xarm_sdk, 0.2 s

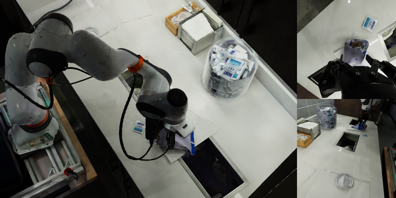R 441 -355 63, -2 2 -100, 51 86 0, 88. Camera 68 -825 1484, 24 41 -88, 86 -50 0
arm.set_servo_cartesian([440.6, -354.9, 62.8, 179.9, -1.6, 149.3])
arm.set_gripper_position(849)

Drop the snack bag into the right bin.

arm.set_servo_cartesian([441.4, -352.9, 49.8, 179.9, -0.1, 149.2])
